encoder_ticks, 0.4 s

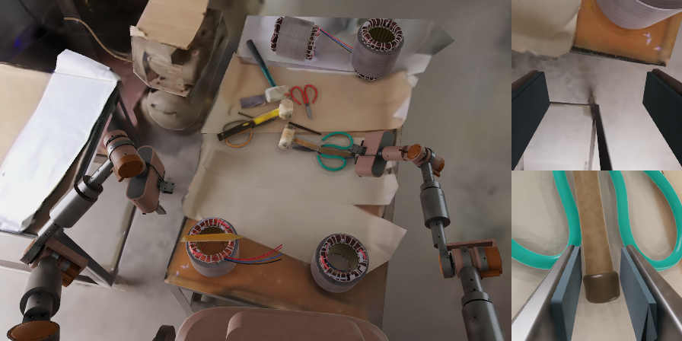R joints 152 -83 -112 -17 55 57 -92, 731 -241 28, 39 44 -81, 91 -28 30, 23. L joints -124 -68 126 -112 -53 115 35, 443 308 210, -4 -19 -98, -100 0 5, 56. Camera -12 50 1329, 45 1 -89, 7 -100 2
3782,1109,779,1859,2673,2693,999,23,642,1278,3486,770,1440,3354,2444,56

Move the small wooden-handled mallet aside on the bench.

3751,1149,778,1705,2653,2771,1085,0,642,1278,3486,770,1440,3354,2444,56
